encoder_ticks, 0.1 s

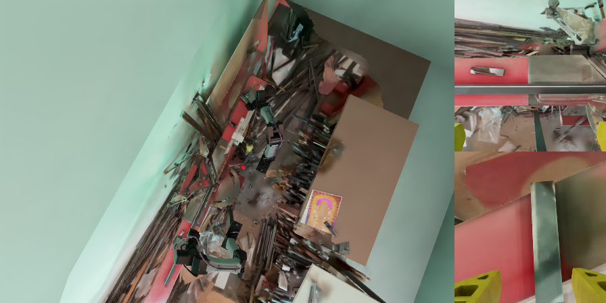R joints -54 110 69 -19 -19 -27, 304 -645 141, 53 -20 -82, -37 -93 -2, 48. L joints 12 78 99 -84 5 10, 277 356 395, 45 0 -89, 2 -100 0, 94. Camera 237 -117 1578, 4 -8 -100, -90 -43 0
1430,3300,2836,1827,1836,1738,48,2188,2938,3170,1092,2109,2165,94

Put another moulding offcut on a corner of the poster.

1430,3307,2849,1842,1831,1734,49,2188,2938,3170,1092,2109,2165,94
